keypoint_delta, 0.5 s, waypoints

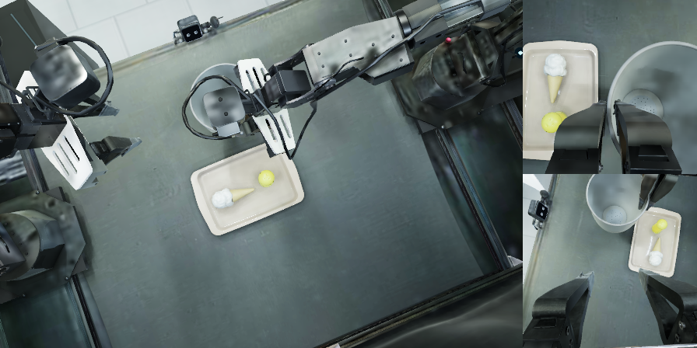R -197 481 123, 49 82 31, 58 -4 -81, 51. L -36 587 144, -53 83 -16, -37 -6 93, 6. Camera 744, 1 99 11, 100 -1 0

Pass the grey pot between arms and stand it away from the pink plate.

R573531554502500500507497492 L513498453500498490497498501
